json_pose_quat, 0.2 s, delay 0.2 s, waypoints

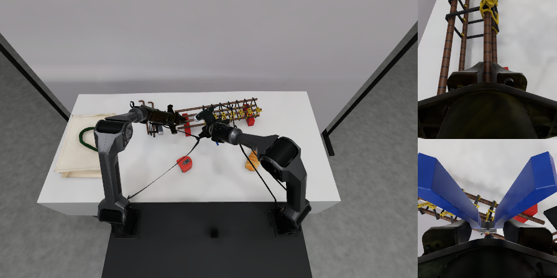R 395 -27 170, 62 6 -78, -41 88 -25, 43. L 467 116 110, 32 -66 -68, -95 -19 -26, 12. Camera -161 3 1003, 51 -1 -86, -1 -100 1
{"right": {"position": [0.395, -0.027, 0.170], "rotation": [0.326, -0.243, 0.912, -0.051], "gripper": 0.043}, "left": {"position": [0.467, 0.116, 0.110], "rotation": [0.149, 0.675, -0.619, 0.372], "gripper": 0.012}}

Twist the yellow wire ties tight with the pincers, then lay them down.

{"right": {"position": [0.389, -0.016, 0.166], "rotation": [0.316, -0.085, 0.944, 0.034], "gripper": 0.000}, "left": {"rotation": [0.148, 0.681, -0.615, 0.369], "gripper": 0.000}}
